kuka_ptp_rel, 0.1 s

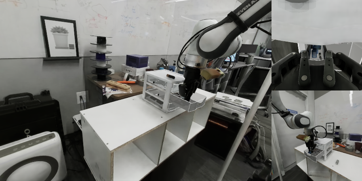R joints -13 16 9 -125 -5 141 0, 562 -38 91, 1 0 -100, -1 -100 0, 33. Camera 272 529 359, 71 -60 -38, -62 -78 8

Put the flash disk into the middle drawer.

PTP_REL {A1 -0.28, A2 -1.90, A3 0.01, A4 -0.03, A5 0.55, A6 -1.89, A7 -0.72}
GRIP(33.2)
